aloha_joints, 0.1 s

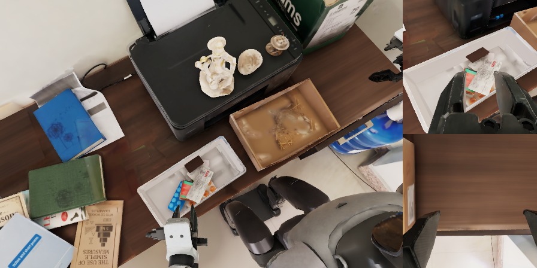R joints -83 -94 74 23 68 66 34, 280 -374 173, 37 -4 -93, 11 -99 8, 81. L joints 31 46 70 -40 -48 61 -55, 177 269 180, 75 -37 -54, -41 -91 6, 25. Camera 165 225 763, 26 -11 -96, -42 -91 -1
[0.537, 0.805, 1.217, -0.694, -0.838, 1.062, -0.961, 0.31, -1.456, -1.649, 1.290, 0.404, 1.189, 1.145, 0.598, 0.99]

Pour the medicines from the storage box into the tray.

[0.444, 0.834, 1.089, -0.615, -0.831, 0.996, -0.985, 0.30, -1.456, -1.649, 1.291, 0.404, 1.189, 1.145, 0.598, 1.00]
